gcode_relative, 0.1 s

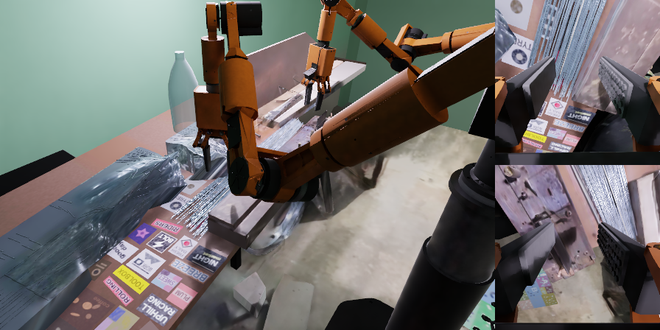R 532 -223 122, 4 3 -100, 94 -33 3, 43. L 526 264 128, 1 0 -100, -88 -47 -1, 44. Camera 96 718 550, 50 -66 -56, -80 -61 0

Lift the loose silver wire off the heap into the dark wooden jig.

T1 G91 G1 X12.3 Y15.8 Z-1.1 A-0.6 B0.6 C5.5 S45.0
T2 G91 G1 X6.4 Y-8.1 Z-0.7 A0.0 B-0.2 C-4.4 S45.5
